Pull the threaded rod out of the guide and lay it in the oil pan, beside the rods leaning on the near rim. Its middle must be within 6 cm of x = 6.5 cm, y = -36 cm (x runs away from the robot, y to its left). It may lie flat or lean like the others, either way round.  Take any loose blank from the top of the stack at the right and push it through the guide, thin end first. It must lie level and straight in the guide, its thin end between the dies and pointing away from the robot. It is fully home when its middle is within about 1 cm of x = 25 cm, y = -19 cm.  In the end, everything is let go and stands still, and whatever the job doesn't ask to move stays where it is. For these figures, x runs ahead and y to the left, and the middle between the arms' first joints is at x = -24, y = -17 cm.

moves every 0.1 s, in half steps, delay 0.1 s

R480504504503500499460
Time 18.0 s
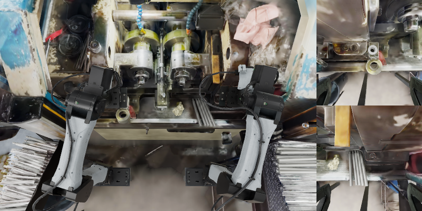C572 R571690327499588547600502498098 L457691326501590544600500499098

R461508508504500500460
R436510514509500500460
R426502516516504499473
R435492516519508498483
R438490520521512499500
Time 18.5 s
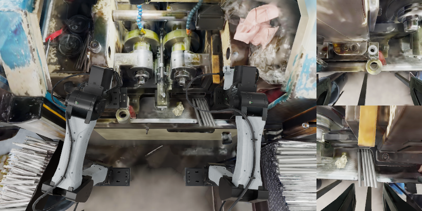C572 R559695328495589545600503504034 L457691326501590544600500499098

R440492525521514499500
R433498526521514499500
R458492520520514500500
R459490523520514500500
R451490524522514501500
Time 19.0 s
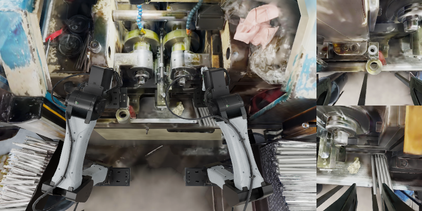C572 R544698331496587550600501505032 L457691326501590544600500499098

R431494525522512499500
R450494523518512500500
R453498529517514501500
R449504534518514500500
R429508533518512500500
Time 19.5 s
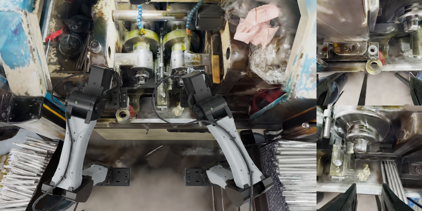C572 R532698333497583556600501505032 L457691326501590544600500499098

R447504528515510500500
R452502533515512500500
R448502535517512501500
R428508537520510500500
R444502531517508501500
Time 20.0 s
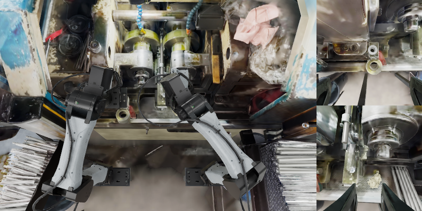C572 R519703336498580560600499505032 L457691326501590544600500499098

R454504542519510502500
R460506552518512504500
R454514556517510501500
R462518557514508502500
R479510554514506502500
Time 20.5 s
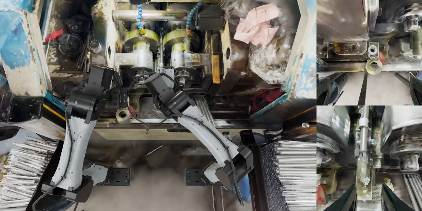C572 R508709342499578563600498504032 L457691326501590544600500499098

R492500551514506504500
R497500545512506503500
R503506541509506500500
R504506535507504499500
R502506529505502498500
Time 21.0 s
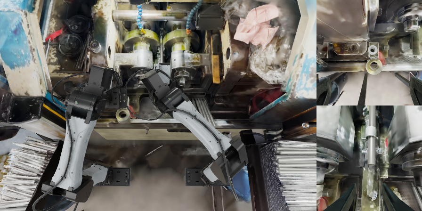C572 R505712348498575566600501503032 L457691326501590544600500499098

R503506528505502498500
R503508528
R503510528
R503508526
R503506521
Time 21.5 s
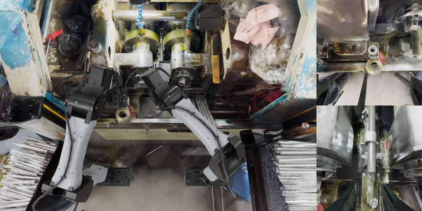C572 R506713351498575567600500502032 L457691326501590544600500499098

R501504516
R501504512
R501504512
R501504512
R502504510
R502504510
R502504510
R502504510
R502504510
R502504510
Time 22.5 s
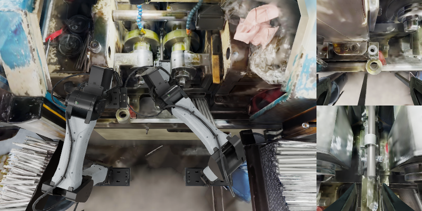C572 R506713353498574567600500502032 L457691326501590544600500499098

R503502508
R503500504
R501500503
hold
R500508513498502499500
R502516523496504498500
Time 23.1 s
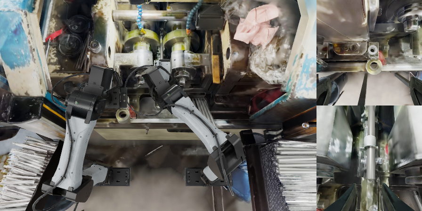C572 R506714354499574567600500502032 L457691326501590544600500499098

R502516525
R499504526500504500500
R493488525
R492480527505502504500
R491482529505502504500
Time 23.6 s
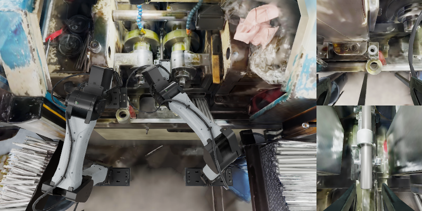C572 R507721357503577564600496499032 L457691326501590544600500499098

R493482525
R493484521504502502500
R493484521
R494484522
R496482518
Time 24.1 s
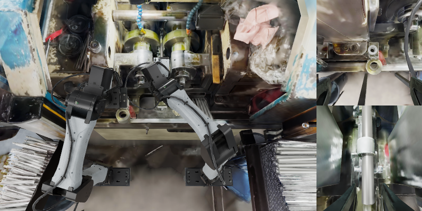C572 R507722360504577563600496498032 L457691326501590544600500499098

R495478515
R492476512505502504500
R492474512505502504500
R493476510505502504500
R494478508
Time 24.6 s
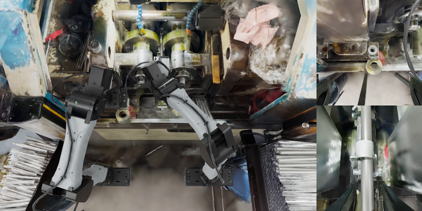C572 R507722361505577563600496498032 L457691326501590544600500499098

R495480506
R495480506
R495480506
R495480506
R496484505
R499492502
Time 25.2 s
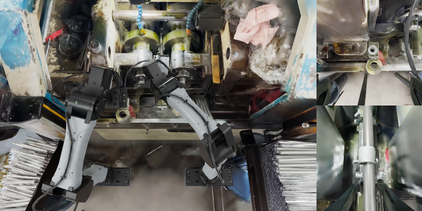C572 R506720362504576565600497498032 L457691326501590544600500499098

hold
R502504496
R503504495
R504504495
R504504495
R504504497
R504504495
R504504495
R503504495
R504504495
R504504495
R504504495
R504504495
R504504495498500499467
R504504495498500499467
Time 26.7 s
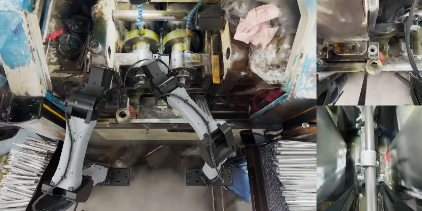C572 R506719362503575565600498498022 L457691326501590544600500499098

R502504496498500499488
R500504496498500499489
R500504496498500499489
R501504474
R500504452
R502504424
R505504399
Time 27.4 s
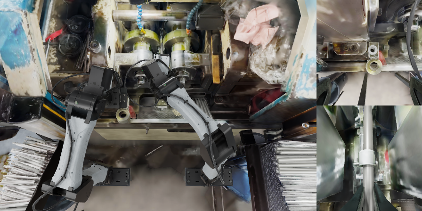C572 R506719361504575566600498497012 L457691326501590544600500499098

R505502408
R505500408
R506500406
R507500415
R509498409
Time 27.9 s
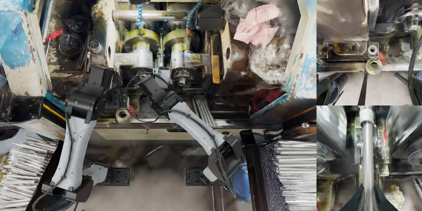C572 R506720346504576565600498497012 L457691326501590544600500499098

R508496407
R510496417
R510494412
R512496408
R513494420
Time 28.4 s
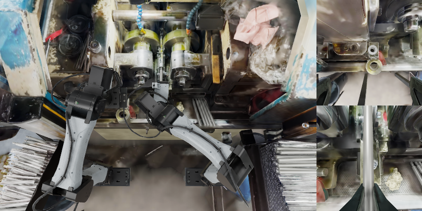C572 R505720331504577564600497498012 L457691326501590544600500499098

R518492418502502501490
R528486420504506502490
R532484411504504502490
R558488423498504499490
R587496441494504499490
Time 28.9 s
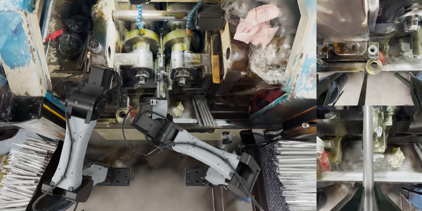C572 R503721314499580561600499502012 L457691326501590544600500499098

R607504450490504498490
R583504464490504498490
R581508474488500497490
R582516481485496495490
R601522481481492493490
